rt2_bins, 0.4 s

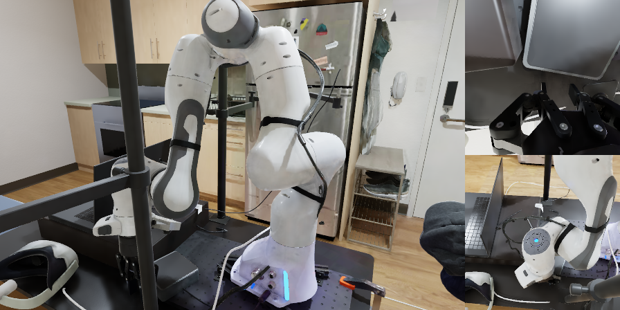R 331 196 22, -8 12 -99, -98 16 10, 44. Camera -149 623 574, 43 -85 -30, -89 -45 0

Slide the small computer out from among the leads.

0 129 128 128 128 128 128 126
